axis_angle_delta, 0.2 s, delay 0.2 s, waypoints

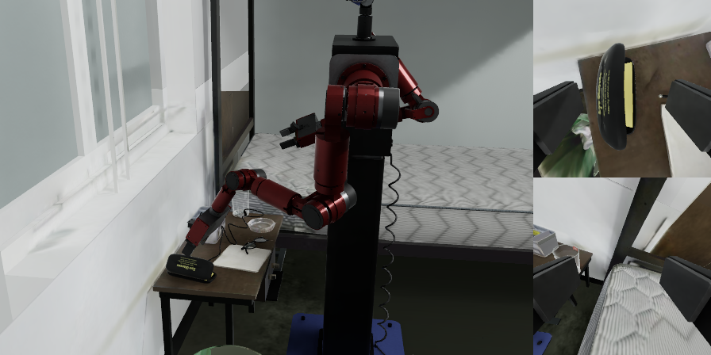R 282 -433 269, 92 -1 -40, 12 -95 30, 78. L 485 226 110, 50 -15 -85, -26 -97 2, 76. Camera 47 1768 913, 13 -93 -34, -99 -14 0

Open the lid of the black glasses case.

left position: -0.1 -0.5 -0.1; rotation: 0.96 -0.26 0.01 3.6; gripper: 3.6
